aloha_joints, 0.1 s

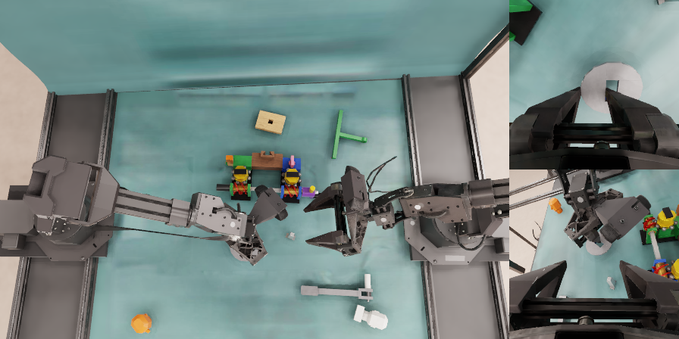R joints 1 -24 59 -48 -11 65, -30 -111 184, -14 87 -46, 95 -2 -32, 69. L joints -6 23 7 1 61 -48, -43 47 44, 0 3 -100, -76 -65 -2, 31. Camera -159 -6 1039, 28 2 -96, 1 -100 -1
[-0.108, 0.401, 0.122, 0.018, 1.070, -0.831, 0.44, 0.015, -0.417, 1.033, -0.840, -0.195, 1.133, 0.99]

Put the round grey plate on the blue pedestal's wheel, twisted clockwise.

[-0.111, 0.386, 0.110, 0.020, 1.069, -0.834, 0.15, 0.015, -0.417, 1.033, -0.840, -0.195, 1.133, 1.00]
